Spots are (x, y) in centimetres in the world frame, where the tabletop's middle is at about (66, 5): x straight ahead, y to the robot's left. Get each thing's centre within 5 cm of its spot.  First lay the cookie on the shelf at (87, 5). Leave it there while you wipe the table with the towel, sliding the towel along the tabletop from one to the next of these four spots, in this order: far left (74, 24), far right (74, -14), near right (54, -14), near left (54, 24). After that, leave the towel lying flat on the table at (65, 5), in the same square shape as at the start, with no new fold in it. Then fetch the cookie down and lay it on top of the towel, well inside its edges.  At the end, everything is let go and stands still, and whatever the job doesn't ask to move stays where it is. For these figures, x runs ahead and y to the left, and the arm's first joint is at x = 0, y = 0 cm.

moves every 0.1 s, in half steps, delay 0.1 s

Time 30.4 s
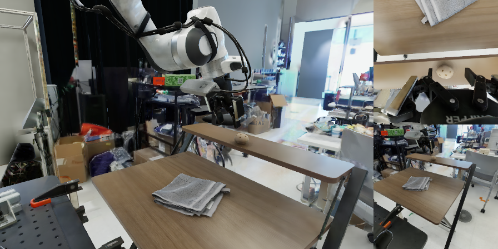C514 R537547426529593521443499582076e439444336

R583502566504482492508
R554506549504488494506
R532506534502494496500
R517506523
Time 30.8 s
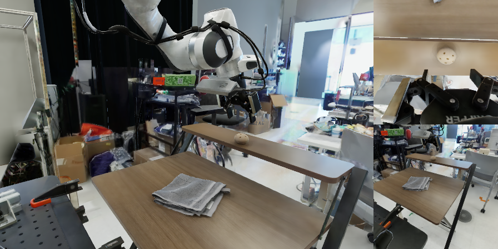C514 R547547432530592525436500577088e444456338

R507504516
R503502514
R499502512
R500502510
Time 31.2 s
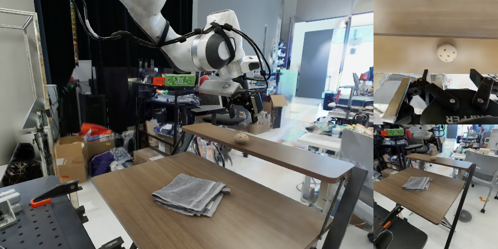C514 R549547434530592526436499577088e445460339

R498502506
R498502504
hold
hold
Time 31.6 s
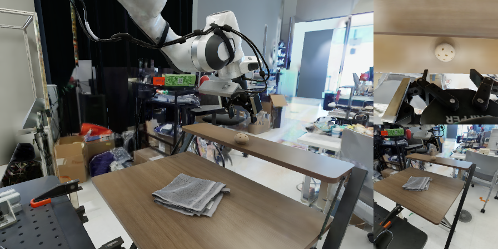C514 R549547436530592527435499576088e445461339

R502500496
R502500494
R502500496
hold
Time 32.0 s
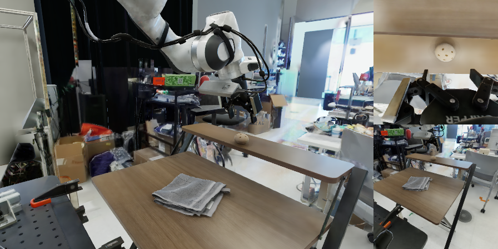C514 R549547436530592526435500576088e445461340

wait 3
R500524500
R500550500
R500568500
R502576502
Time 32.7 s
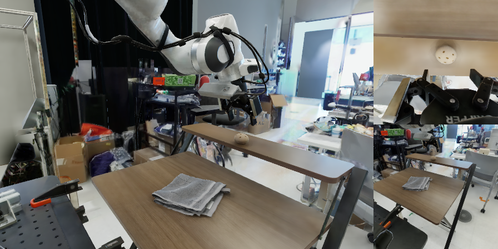C514 R548551435530592525435500576088e445462340

R508566506
R510554508504500496500
R511540511504500494500
R511530511504500494500
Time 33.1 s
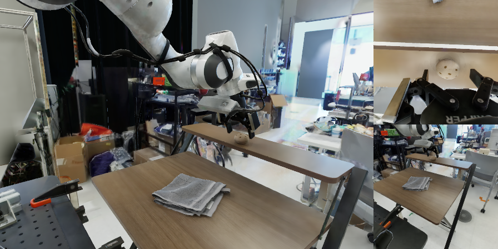C514 R547560434529593524435500576088e446467341

R511518511504500494500
R510508508504500496500
R510502508
R510500506
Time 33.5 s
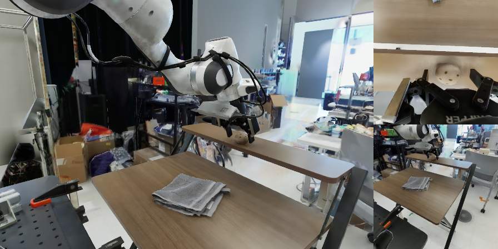C514 R548564435529592525435500576088e446470341

R510500506504500496460
R508502506504500496460
R506502504502500496460
R504502502502500498460
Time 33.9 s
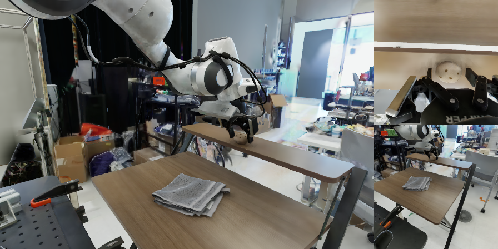C514 R548564435530592526435500576069e446470342

R504502500500500498460
R502500500500500500460
R502498500500500500460
R500500500500500500460
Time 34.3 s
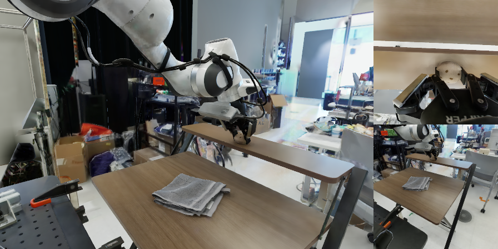C514 R549564436531591526435500576045e446471342

R500500498500500500460
hold
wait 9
R490470496
R484440491
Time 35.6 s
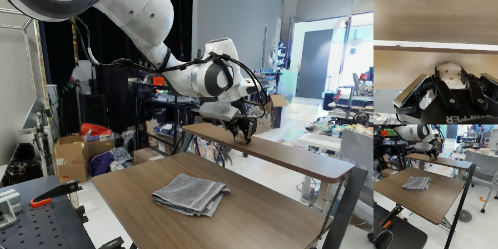C514 R549564435531591526435500576045e446471341

R471420479
R456410466
R433426447
R411450430496502504490
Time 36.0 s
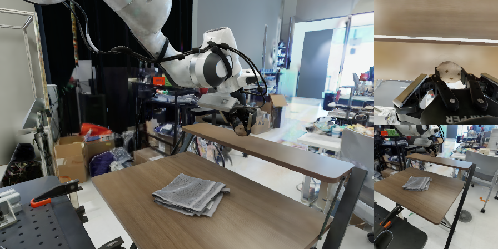C514 R548555436533590528435500576045e445463340

R384482408496502506490
R365504391494502506490
R358528379492500508490
R356542373490500509490
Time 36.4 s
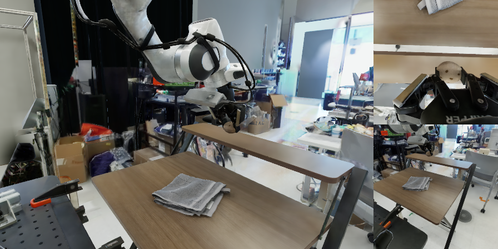C514 R536553429531591529435499576045e441447336

R366558375485500511490
R376570382485500513490
R393578395483500513490
R406582407483500513490
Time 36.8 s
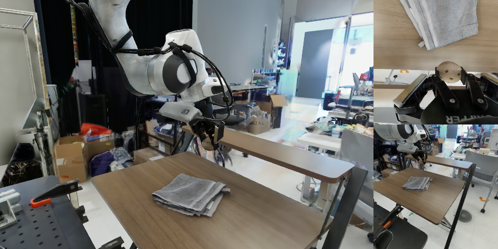C514 R517565415525594524433499574045e437438332

R432578427488500509490
R451572442492502504490
R472566459
R483562471
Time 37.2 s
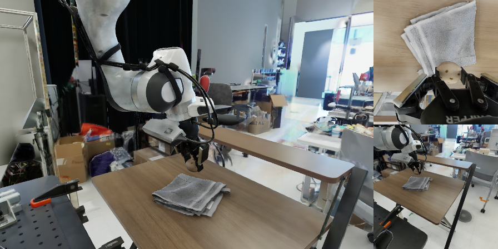C514 R506576407519596520432499574045e437438332

R493554480
R501546484
R507536486
R511530489
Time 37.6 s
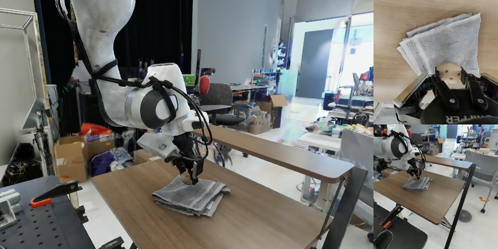C514 R502586404519596519433498574045e438442335

R514518493498502496523
R516508495498502496523
R518502495498502496523
R518498495498502496515
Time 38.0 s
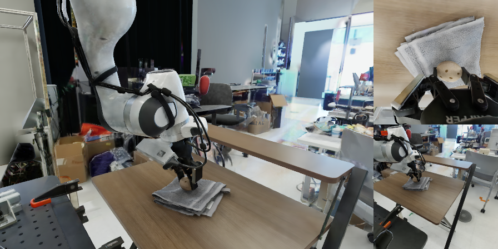C514 R501589403519596520433498574058e439444336

R518498495498502496506
R516500493
R514500495
R508502496
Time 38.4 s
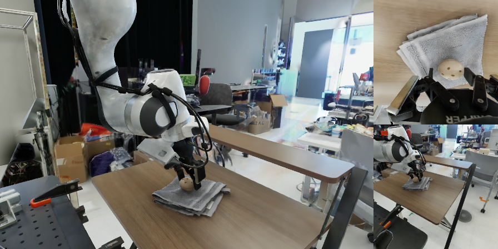C514 R503589403520596519433499574068e439444336

hold
hold
hold
hold
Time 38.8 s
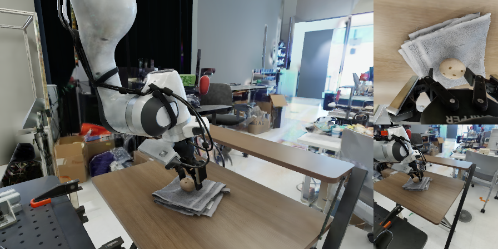C514 R503589403521596519433500574068e439445337

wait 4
R494476496
R490454492
R481418483500500502511
R471386475498500502511
R460372466498500504514
R450368458496500506506
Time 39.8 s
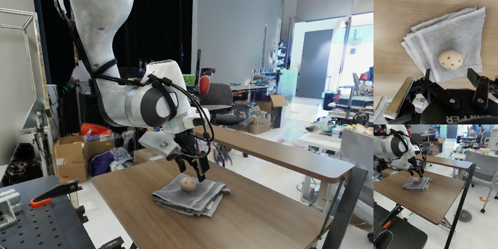C514 R505581404523595520433500574080e436439334

R450388456496500506508
R452410454496500506500
R458444460496500508500
R464470466496500508500
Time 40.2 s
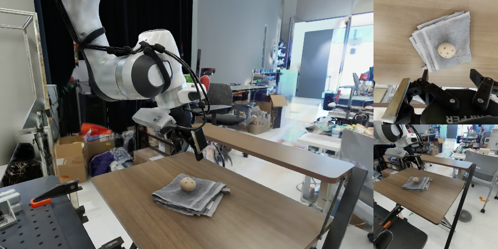C514 R502566401523595520433501575088e430428328

R471486473496500508500
R475492479496500506500
R477494481496500506500
R479492483496500506500
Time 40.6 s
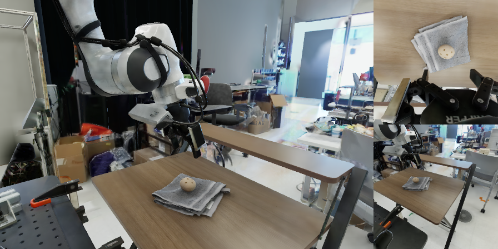C514 R500564399523595520434500575088e429426327

R483490485
R489490489
R494492494
R498496498
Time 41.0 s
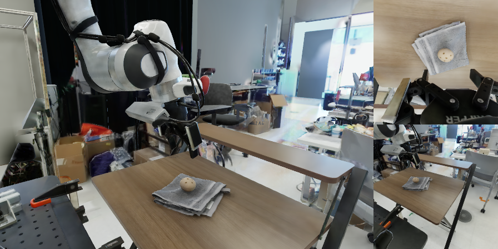C514 R498563398521596518434500575088e428424325

hold
hold
R502504502
R502504502
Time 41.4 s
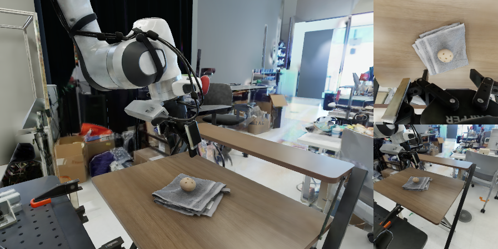C514 R498562397520596518434500575088e427424325

R502504502
R502504502
R502504502
R502504502
R502504502
R502504502
R502504502
R502502502
R504502502
R504500502
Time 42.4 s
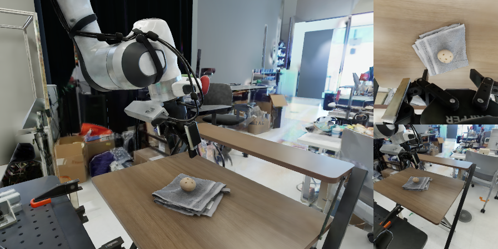C514 R497563397520596518434500575088e427424325

R504500504
R504500504
R504500504
R504500504
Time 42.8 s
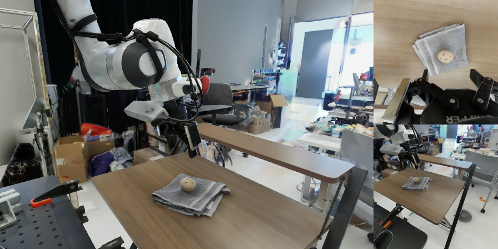C514 R497563397520596518434500575088e427424325

R504500502
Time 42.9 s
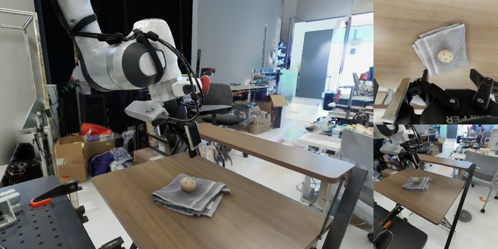C514 R498563397520596518434500575088e428424325

done
